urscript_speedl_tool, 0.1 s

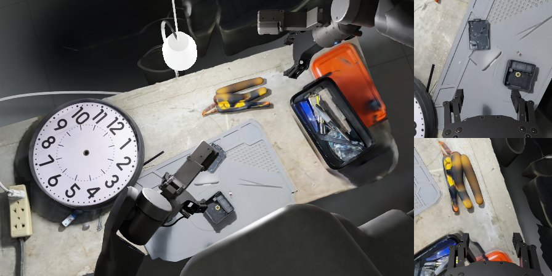R 178 1125 424, -33 94 2, 4 0 100, 65. L -42 1155 137, 24 93 28, 76 0 -64, 72. Camera 1243, 0 98 21, 100 0 0

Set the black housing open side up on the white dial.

speedl(in_tool([0.000, 0.000, 0.000, 0.00, 0.00, 0.00]), a=5) # right
rq_move(23) # right
speedl(in_tool([0.026, 0.113, 0.060, -0.19, -0.16, 0.33]), a=5) # left
rq_move(0) # left
